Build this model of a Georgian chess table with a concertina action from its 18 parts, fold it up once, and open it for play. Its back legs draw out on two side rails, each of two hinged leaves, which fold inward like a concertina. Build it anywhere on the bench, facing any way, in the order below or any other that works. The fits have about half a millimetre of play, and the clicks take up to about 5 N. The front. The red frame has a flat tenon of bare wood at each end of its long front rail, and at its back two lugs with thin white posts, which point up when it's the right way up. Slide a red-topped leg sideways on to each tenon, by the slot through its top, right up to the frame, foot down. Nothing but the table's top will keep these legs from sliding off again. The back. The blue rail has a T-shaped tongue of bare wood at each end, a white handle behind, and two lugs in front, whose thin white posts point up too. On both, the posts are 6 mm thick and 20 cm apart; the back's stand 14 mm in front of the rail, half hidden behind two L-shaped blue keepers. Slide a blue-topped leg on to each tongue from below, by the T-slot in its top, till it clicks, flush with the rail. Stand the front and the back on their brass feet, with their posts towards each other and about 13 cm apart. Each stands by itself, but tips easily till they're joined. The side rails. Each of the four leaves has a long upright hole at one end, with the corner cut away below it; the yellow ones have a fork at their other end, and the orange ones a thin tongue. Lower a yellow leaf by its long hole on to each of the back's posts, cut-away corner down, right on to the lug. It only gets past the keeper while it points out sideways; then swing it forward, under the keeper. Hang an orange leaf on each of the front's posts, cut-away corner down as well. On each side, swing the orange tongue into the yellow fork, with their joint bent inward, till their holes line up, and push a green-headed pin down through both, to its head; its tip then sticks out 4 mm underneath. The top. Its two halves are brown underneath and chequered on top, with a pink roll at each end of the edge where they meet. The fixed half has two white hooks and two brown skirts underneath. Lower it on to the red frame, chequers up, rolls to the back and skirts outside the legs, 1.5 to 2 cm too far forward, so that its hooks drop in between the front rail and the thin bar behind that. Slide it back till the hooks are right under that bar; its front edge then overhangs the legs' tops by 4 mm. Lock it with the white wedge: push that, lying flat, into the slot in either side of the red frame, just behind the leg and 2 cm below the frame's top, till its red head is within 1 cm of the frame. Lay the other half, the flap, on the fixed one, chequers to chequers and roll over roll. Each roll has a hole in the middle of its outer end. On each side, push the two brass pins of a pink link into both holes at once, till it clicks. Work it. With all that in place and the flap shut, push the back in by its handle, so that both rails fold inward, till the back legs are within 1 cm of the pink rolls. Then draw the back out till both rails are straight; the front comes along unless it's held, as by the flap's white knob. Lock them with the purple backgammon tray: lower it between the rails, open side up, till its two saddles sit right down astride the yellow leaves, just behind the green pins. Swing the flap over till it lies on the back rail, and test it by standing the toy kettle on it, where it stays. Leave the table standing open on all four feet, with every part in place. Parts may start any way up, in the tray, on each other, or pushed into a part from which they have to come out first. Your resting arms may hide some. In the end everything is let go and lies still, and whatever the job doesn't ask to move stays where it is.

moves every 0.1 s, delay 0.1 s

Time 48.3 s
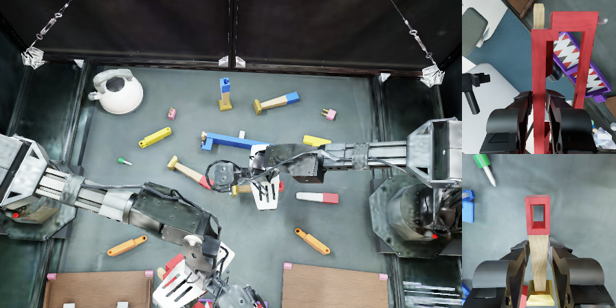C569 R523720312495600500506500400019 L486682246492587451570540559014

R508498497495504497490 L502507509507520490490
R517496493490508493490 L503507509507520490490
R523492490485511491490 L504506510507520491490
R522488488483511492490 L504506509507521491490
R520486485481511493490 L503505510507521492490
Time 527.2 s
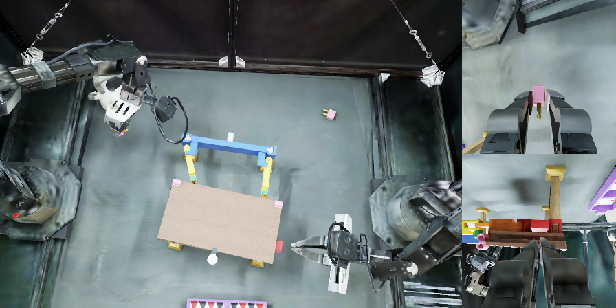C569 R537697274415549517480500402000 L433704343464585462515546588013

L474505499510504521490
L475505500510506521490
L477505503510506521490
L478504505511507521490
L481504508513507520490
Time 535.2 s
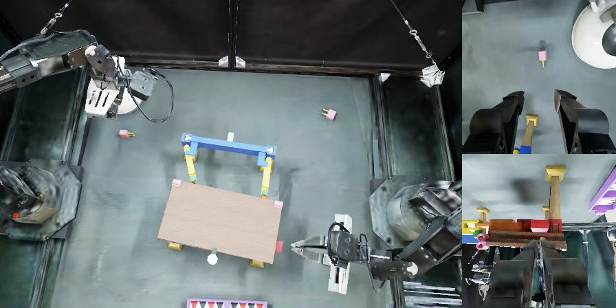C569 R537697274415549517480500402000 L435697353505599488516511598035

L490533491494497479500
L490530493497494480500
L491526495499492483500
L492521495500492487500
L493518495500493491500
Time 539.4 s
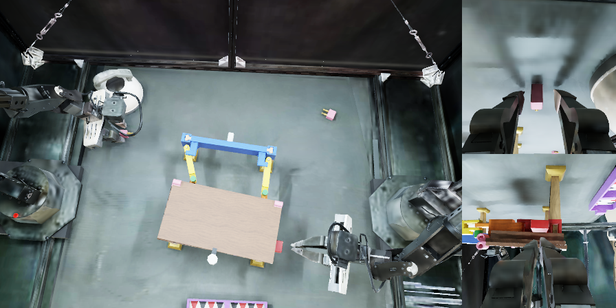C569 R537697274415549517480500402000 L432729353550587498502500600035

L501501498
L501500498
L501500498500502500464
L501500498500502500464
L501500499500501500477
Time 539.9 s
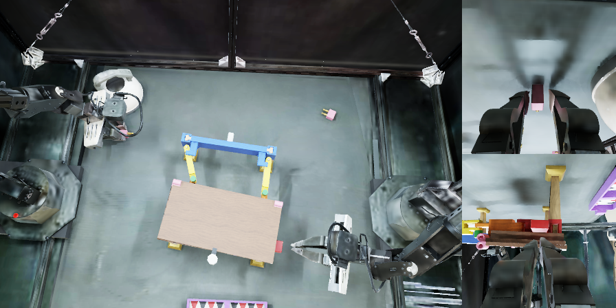C569 R537697274415549517480500402000 L432729353550587498503500600018

L500500499500500500487
L500500500500500500487
L500500500500500500487
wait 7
L500491500
L500481500
L508472492496500497490
L516467485492501494490
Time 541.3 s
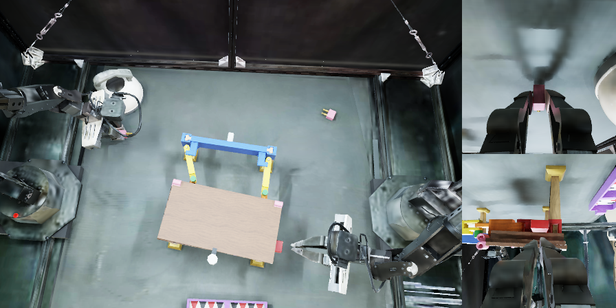C569 R537697274415549517480500402000 L432726351550587496503503600014

L522470478487501492490
L524474475485501491490
L519482483489501493490
L519481483489500492490
L521478479486500491490
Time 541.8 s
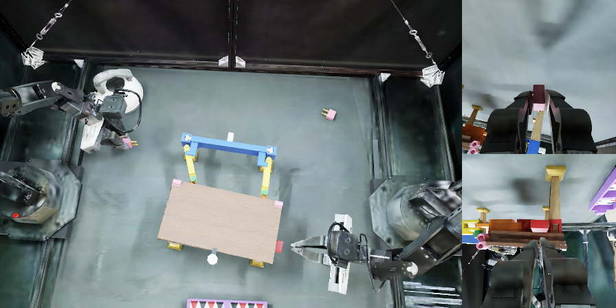C569 R537697274415549517480500402000 L439717340557580478506522597014

L518481484489500493490
L519478482488501492490
L521473478485501491490
L522469473482502490490
L521467475483503490490
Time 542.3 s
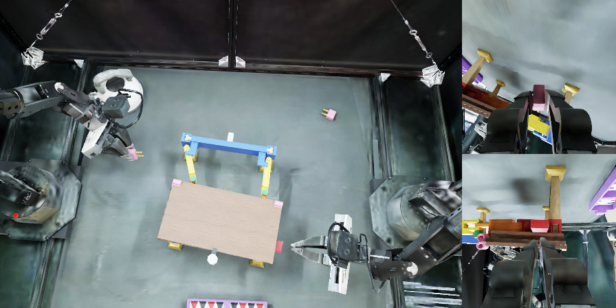C569 R537697274415549517480500402000 L445709328563567461511543590014

L514477486489502493490
L509486496496501496490
L505493503
L504495505
L504495505
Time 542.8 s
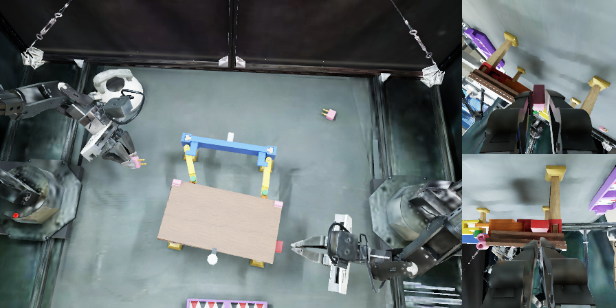C569 R537697274415549517480500402000 L449703322565557451516553583014

L504495505
L503497504
L502498502
hold
hold
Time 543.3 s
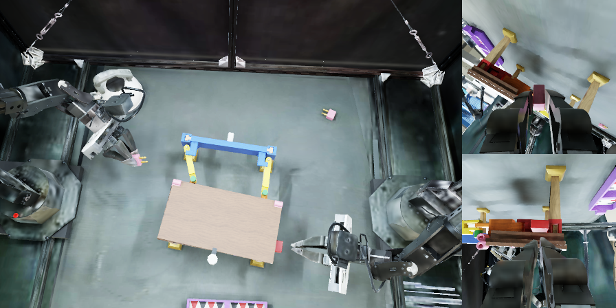C569 R537697274415549517480500402000 L450702323566557451516553583014

hold
R498489511497501502540
R496478522495502505540
R497465537493504508538
R499459545494505510518
R503455547495505513506
R508455547497505514500
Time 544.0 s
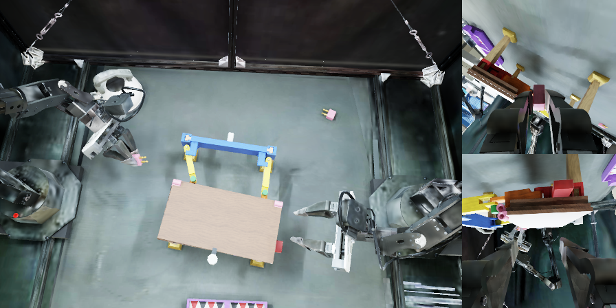C569 R536683286410541517477490403047 L450702323566557451516553583014

R507468544502504510500
R505482542506504505500
R503492535507504501500
R500507532508504495500
R497519531508503490500
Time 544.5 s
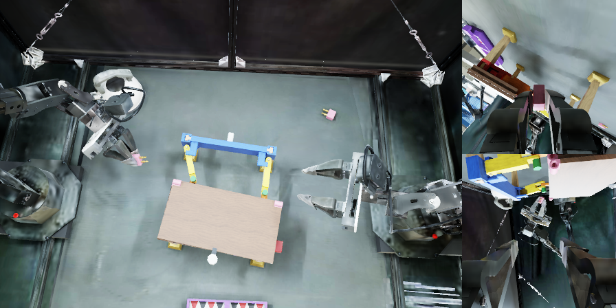C569 R539672304408530525471492405047 L450702323566557451516553583014

R495523530508503488500
R497525532506504488500
R498524531505503488500
R499524534505503487500
R498514523503502492500
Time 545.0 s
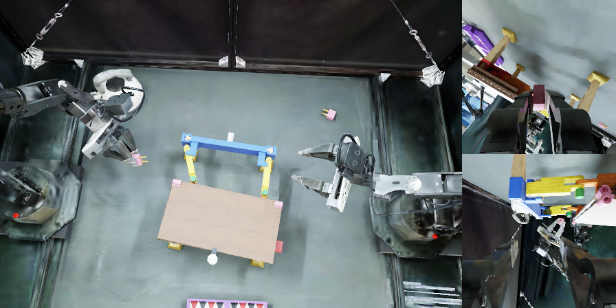C569 R539683317416543534466508406047 L450702323566557451516553583014

R500514523501502493500
R502517525501502492500
R505521534501503490500
R503514524501502493500
R505514523500501493500
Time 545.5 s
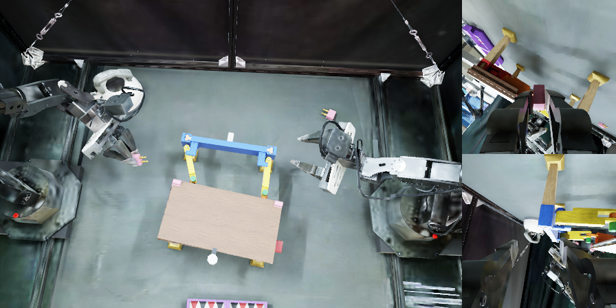C569 R541691329424553538465515408047 L450702323566557451516553584014

R507516525499501493500
R511520534498503492500
R508513525499502495500
R509512523498502496500
R512515524496502497500
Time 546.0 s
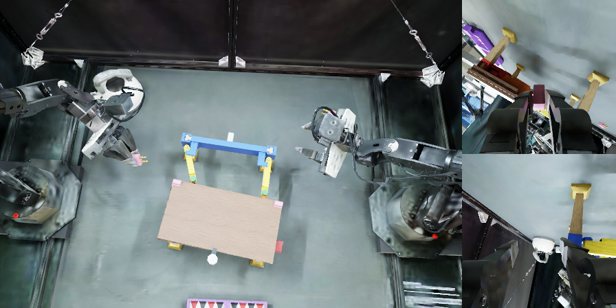C569 R546699339432562539466520408047 L450702323566557451516553584014

R517519531495503496500
R511511523496503498500
R512510521496503499500
R516513522496502498500
R522516529495503498500
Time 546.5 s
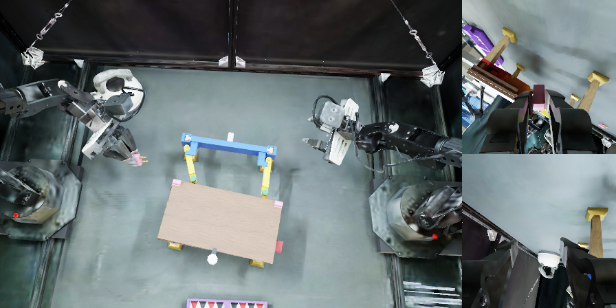C569 R553707348437569537465518408047 L450702323566557451516553584014

R515510521497502499500
R517510518496502501500
R520511519496502501500
R526513523495504502500
R518508518496503502500
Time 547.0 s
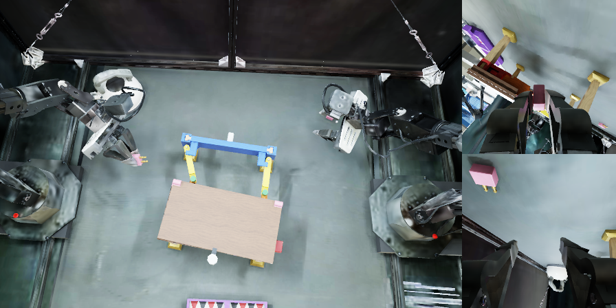C569 R563714356441573534463513408047 L450702323566557451516553584014

R515505514497502503500
R514504511497502503500
R515503511498502503500
R512502510498502503500
R509501508499501503500
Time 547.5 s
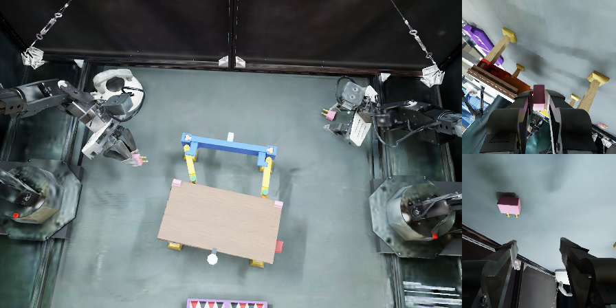C569 R570718361440574532460507409047 L450702323566557451516553584014

R507501507
R506500507500501502500
R506499507499502502500
R506499507499502502500
R506499506499502503500
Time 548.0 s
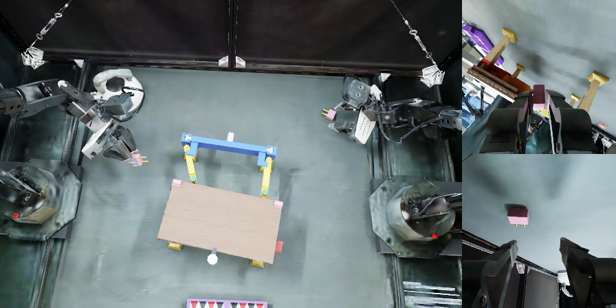C569 R574720363440574531459505409047 L450702323566557451516553584014

R503498505
R501497504
R499496503
R499496503
R499496503
R499496503
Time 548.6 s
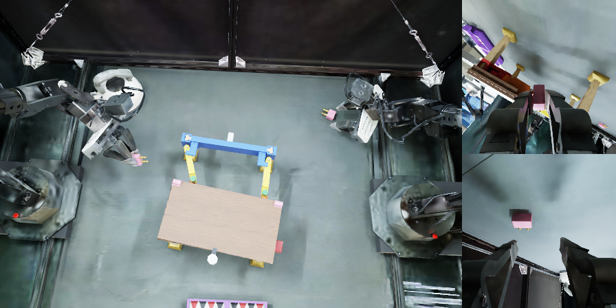C569 R575720363439573530458503409047 L450702323566557451516553584014

R499497503
R499497502
R500498501
hold
hold
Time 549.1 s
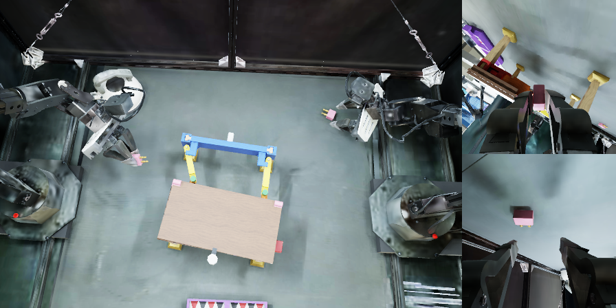C569 R575719364439572531458503410047 L450702323566557451516553584014

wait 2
R509506504499501502500
R518510508498502503500
R517509508497503503500
R506512507498502502500
R496514506
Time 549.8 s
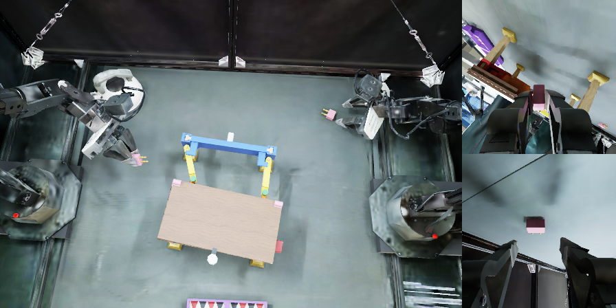C569 R580721367437571532455501411047 L450702323566557451516553584014

R492515506499500501500
R493510503
R493509501
R493508500
R493507500
